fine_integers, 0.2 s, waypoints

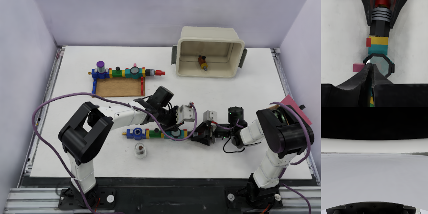R 251 -103 25, 12 96 -26, -99 13 0, 32. L 265 -29 54, 3 -70 -71, -100 -3 -1, 0. Camera -184 49 954, 52 -1 -85, -1 -100 1
25069,-10288,2469,-12958,14696,9850,3189,26485,-2895,5435,17905,-17517,7461,0

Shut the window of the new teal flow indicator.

25091,-10287,2472,-12960,14687,9860,0,26393,-2382,5431,17700,-17486,7341,0
